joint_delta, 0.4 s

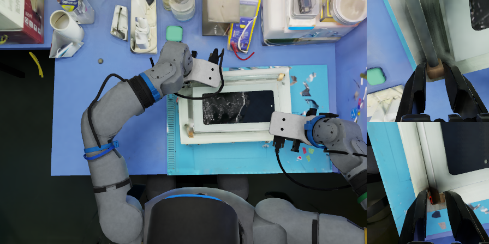R joints -33 -113 43 -32 48 16 47, 189 -210 141, 12 31 -94, 98 -18 7, 22. L joints -102 33 -91 18 -29 40 -73, 309 21 131, -6 -14 -99, -97 25 3, 20. Camera 146 8 847, 8 4 -100, 0 -100 -4

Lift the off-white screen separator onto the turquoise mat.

R512492522515506475486478 L477471470528474487513480
